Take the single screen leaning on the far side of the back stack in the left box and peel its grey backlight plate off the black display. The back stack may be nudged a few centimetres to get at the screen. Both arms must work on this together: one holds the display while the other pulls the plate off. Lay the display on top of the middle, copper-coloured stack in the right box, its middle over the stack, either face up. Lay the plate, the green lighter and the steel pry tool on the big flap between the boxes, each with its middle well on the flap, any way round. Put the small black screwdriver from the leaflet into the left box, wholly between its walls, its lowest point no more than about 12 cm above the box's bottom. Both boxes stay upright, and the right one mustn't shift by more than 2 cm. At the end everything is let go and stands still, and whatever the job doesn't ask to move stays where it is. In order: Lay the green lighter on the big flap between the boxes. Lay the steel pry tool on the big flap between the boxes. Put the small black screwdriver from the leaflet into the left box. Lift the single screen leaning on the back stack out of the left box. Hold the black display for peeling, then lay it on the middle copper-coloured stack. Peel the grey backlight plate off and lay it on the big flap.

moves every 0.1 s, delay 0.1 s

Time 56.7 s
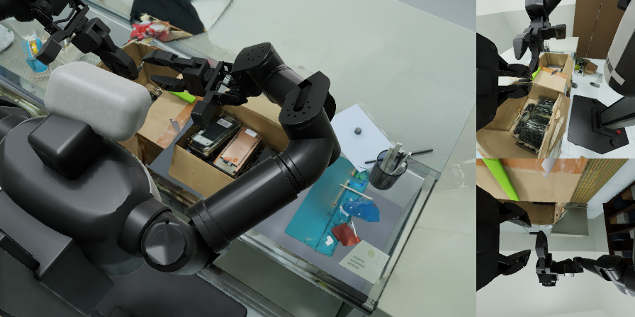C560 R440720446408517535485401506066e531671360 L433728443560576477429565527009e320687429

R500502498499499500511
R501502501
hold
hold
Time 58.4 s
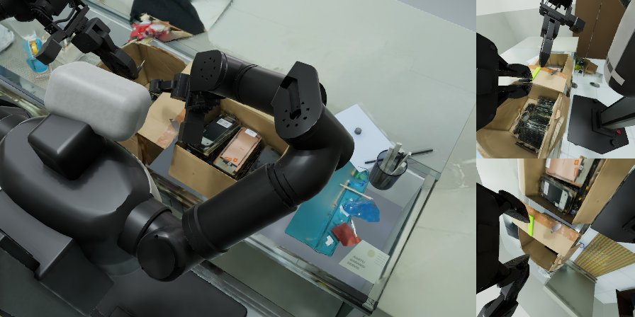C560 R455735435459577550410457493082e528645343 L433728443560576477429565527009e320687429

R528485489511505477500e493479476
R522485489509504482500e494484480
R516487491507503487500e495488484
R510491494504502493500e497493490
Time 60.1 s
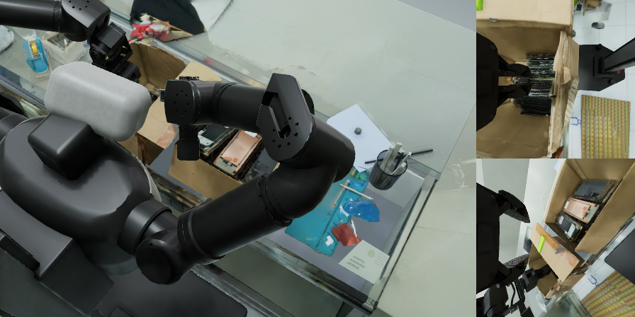C560 R468728430491575565400492496082e525636333 L423774453504600498415504553009e343678446

L498505501
hold
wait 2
L500506499
L500511500
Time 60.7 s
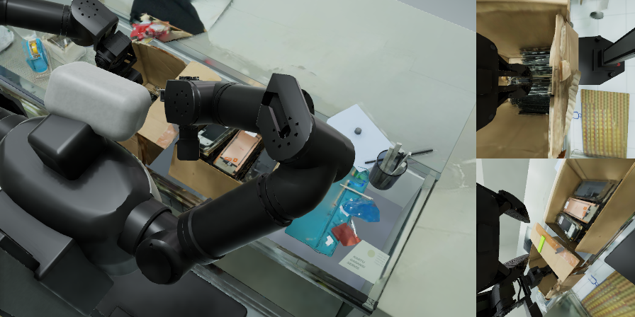C560 R468728430491575565400492496082e525636333 L422778453500600501416500555009e347678448

L499513499
L499511499
L500507500
L500504500500500501514
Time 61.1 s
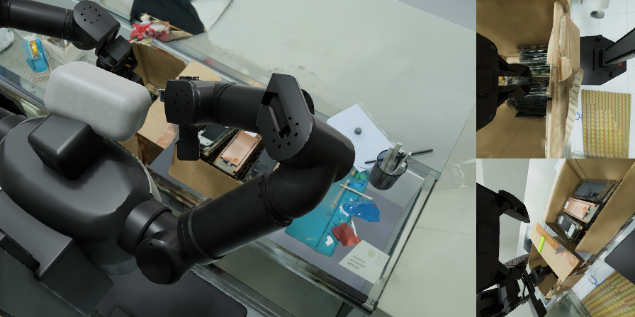C560 R468728430491575565400492496082e525636333 L422782453501600500416500555009e348680448

L500501500500500501512
L499501500500500500510
hold
hold
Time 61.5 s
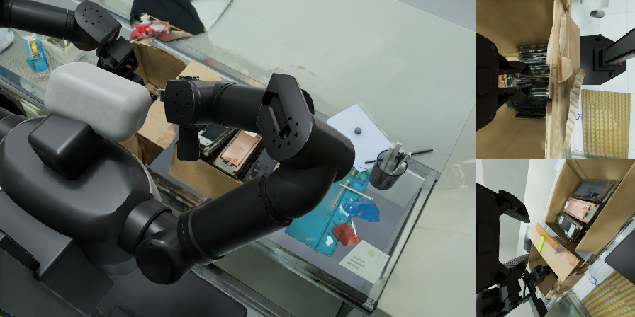C560 R468728430491575565400492496082e525636333 L422782453500600501416500555019e348680448

hold
hold
L500493500
L500484500
L501478501
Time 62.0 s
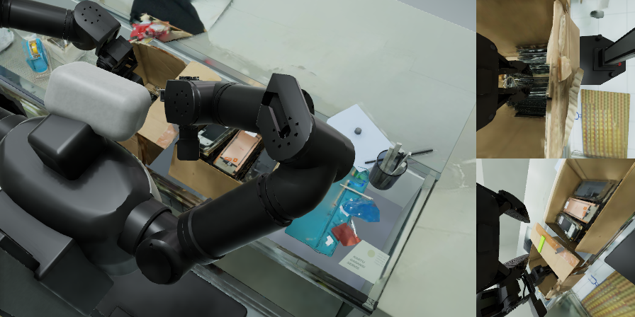C560 R468728430491575565400492496082e525636333 L421781453500600500416500555020e348679448

L502476501
L502485501
L502494501
hold
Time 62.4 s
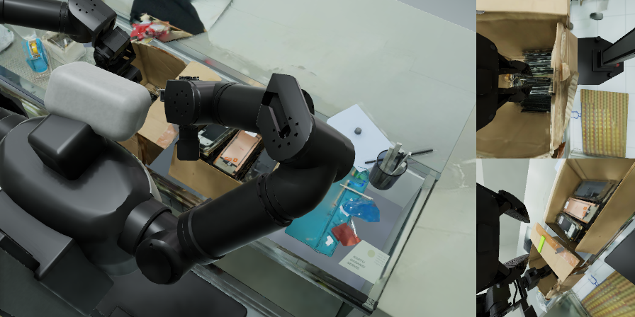C560 R468728430491575565400492496082e525636333 L421774453500600500416500555020e346677447

hold
L505502509501499499500e505500502
L516510531504499497500e516500507
L528519555508499495500e530502511
L534522564509499495500e537505512
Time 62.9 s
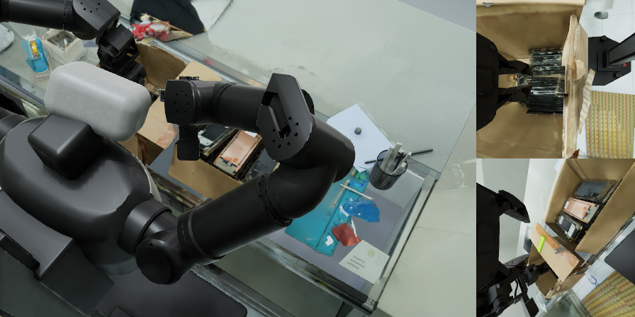C560 R468728430491575565400492496082e525636333 L426777461504600504416501554020e350677449

L532520558509500496500e536507511
L522514539506501497500e525506507
L509506515e511503503
L502501504
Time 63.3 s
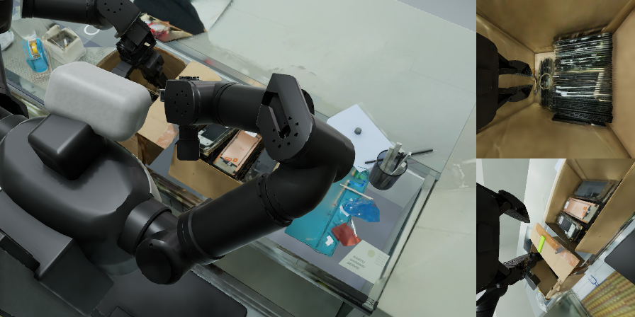C560 R468728430491575565400492496082e525636333 L437784481510598515416500555020e361679452

hold
hold
hold
L501506501500500500480
L501512501500500500480
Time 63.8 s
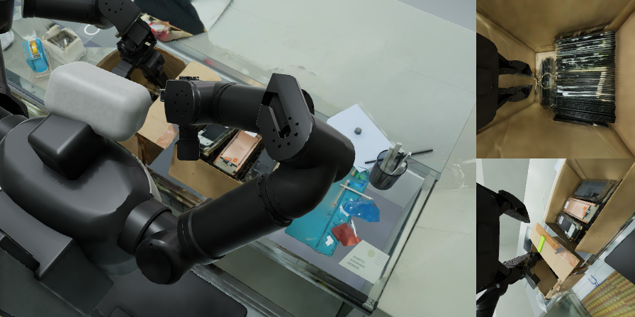C560 R468728430491575565400492496082e525636333 L437784481510598515416500555016e362680452

L500516502500500500488
L500516502
L499511502
L499511501
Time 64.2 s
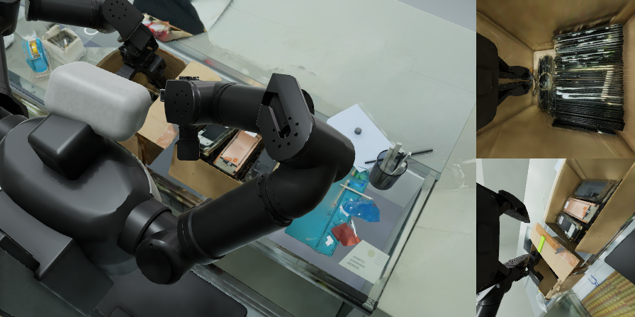C560 R468728430491575565400492496082e525636333 L437789482510598514417501555000e364682453

L500514502
L500517502
L499516502
L499511502
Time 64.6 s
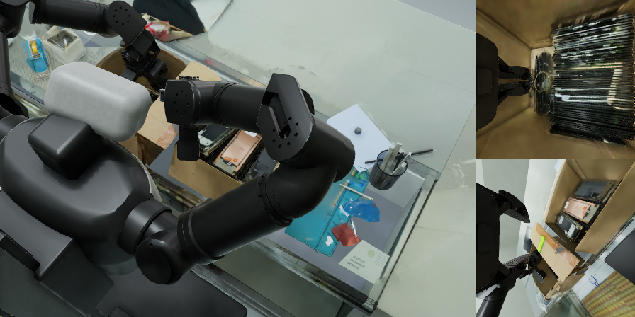C560 R468728430491575565400492496082e525636333 L438795482510598514417501555000e366684453

L499508501
L499506501
L499507500
L499508500
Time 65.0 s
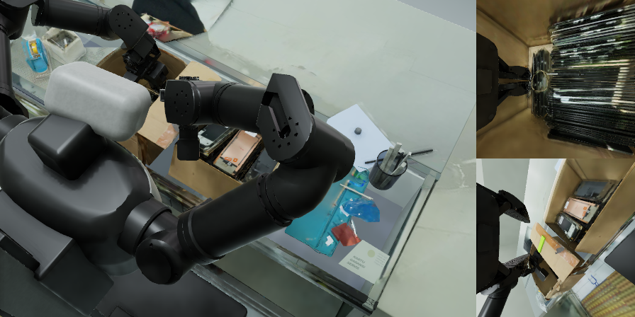C560 R468728430491575565400492496082e525636333 L438797483510598514416501555000e367685453

L497507498
L495506495
L495504494
L494503494
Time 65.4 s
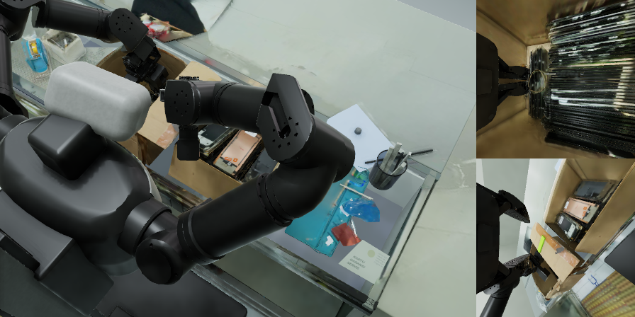C560 R468728430491575565400492496082e525636333 L437799482510598515416501555000e366686453

L495502494
L494501493
L496494496
L498486500
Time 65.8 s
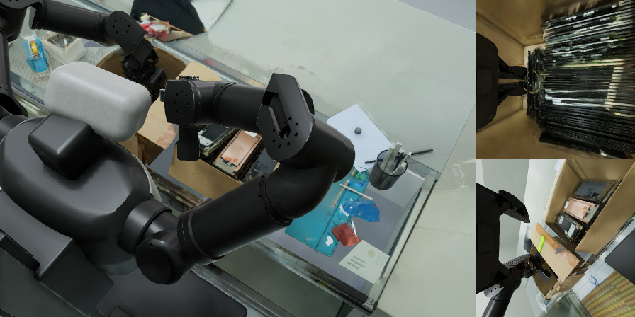C560 R468728430491575565400492496082e525636333 L436799480510598515416500555000e364686453

L494472502
L489461502
L492472502500491499500
L496488501499483498500
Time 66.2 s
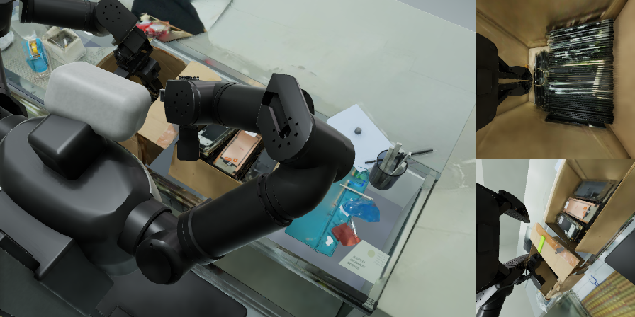C560 R468728430491575565400492496082e525636333 L433787480509598515414500550000e358682452

L496497499498481498500
L495497499498481498500
L496497498498482498500
L496497498497481498500
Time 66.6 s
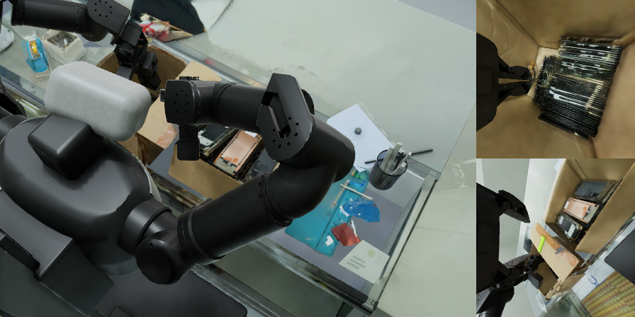C560 R468728430491575565400492496082e525636333 L431786480508599515404504528000e354682450

L496497498497481498500
L496497499498481499500
L496498498498481499500
L497497498498482498500
